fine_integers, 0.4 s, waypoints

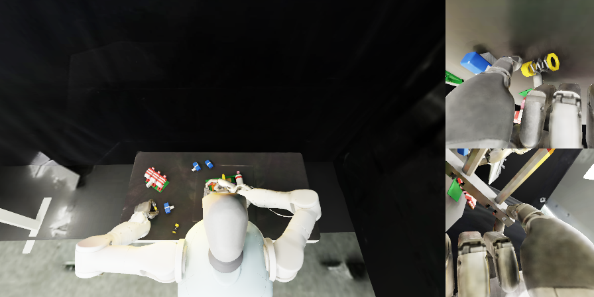R 382 88 194, -24 95 -18, -94 -18 29, 11, tips -33 -86 198, -30 -103 198, -18 -76 102, 2 -77 94, 20 -85 82. L 337 414 12, 18 -25 -95, 80 59 0, 31, tips -47 80 196, -46 119 196, -20 77 100, 0 79 94, 18 86 83. Camera -91 25 1366, 54 -2 -84, -2 -100 1
38201,8772,19435,-13922,14739,14674,1081,-3316,-8649,19753,-3026,-10262,19770,-1758,-7559,10157,245,-7744,9375,1996,-8504,8198,33738,41371,1186,12856,25515,-2028,3054,-4732,7993,19592,-4561,11852,19636,-2044,7732,10015,-44,7917,9397,1786,8592,8267

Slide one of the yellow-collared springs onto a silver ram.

38208,8783,19435,-13910,14736,14681,0,-3317,-8643,19757,-3027,-10270,19774,-1758,-7558,10158,238,-7753,9366,1995,-8504,8198,33574,41307,912,12825,25481,-2139,2566,-4623,8195,19517,-4550,11826,19628,-2050,7740,10005,-48,7923,9390,1783,8596,8263
